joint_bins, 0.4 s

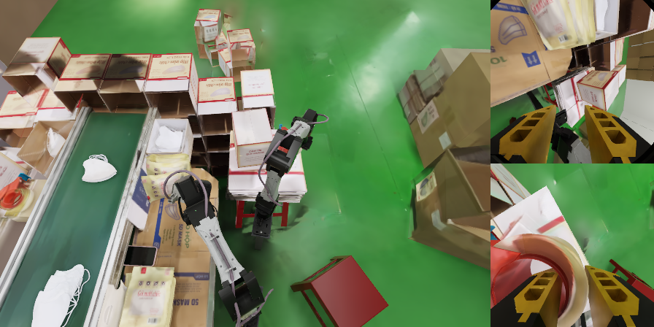R joints -110 99 68 -39 0 -3, -127 -561 82, -11 -31 -94, -96 29 2, 28. L joints -50 93 88 -46 16 -56, 243 -160 250, 18 -65 -74, -6 -76 65, 39. Camera 10 219 1135, 9 -51 -86, -98 -18 0

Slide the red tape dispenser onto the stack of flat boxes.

128 138 106 160 128 128 58 117 147 133 154 136 112 83
